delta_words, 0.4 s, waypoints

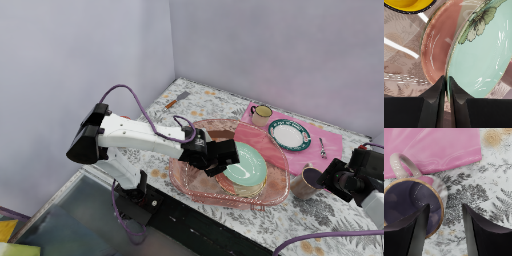R 485 610 246, 41 77 48, 74 3 -67, 44. L 107 590 302, 32 82 47, 82 -49 30, 4. Camera 726, 0 77 64, 100 -1 0

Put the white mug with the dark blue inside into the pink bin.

R right 3 down 16 away 6 tipaway 1 open 1 L right 24 down 21 away 3 tipaway 3 tipright 8 close 4
